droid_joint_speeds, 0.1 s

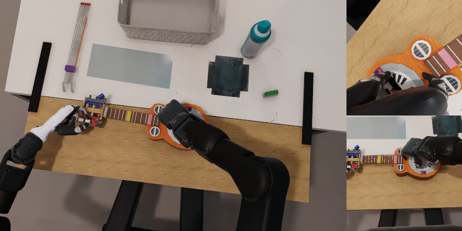R joints -102 -21 124 15 31 8 6, 451 -4 70, -30 -6 -95, 64 73 -25, 55, tips -17 85 169, -16 160 178, -33 104 137, -39 104 115, -53 104 115. L joints -20 49 -19 2 -15 16 -21, 438 266 70, -2 -97 -25, 100 -1 -3, 9, tips 42 113 145, 40 154 144, 50 116 106, 63 116 91, 86 113 82. Camera 297 -33 1038, 20 3 -98, 14 -99 0

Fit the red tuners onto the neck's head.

[-0.01, 0.00, 0.00, -0.01, 0.01, 0.01, 0.00, 0.09, 0.000, 0.000, 0.000, 0.000, 0.000, 0.000, 0.000, 0.000, 0.000, 0.000, 0.000, 0.000, 0.000, 0.000, 0.000, -0.04, -0.03, 0.01, 0.10, -0.04, -0.03, 0.00, 1.00, 0.000, 0.000, 0.000, 0.000, 0.000, 0.000, 0.000, 0.000, 0.000, 0.000, 0.000, 0.000, 0.000, 0.000, 0.000]
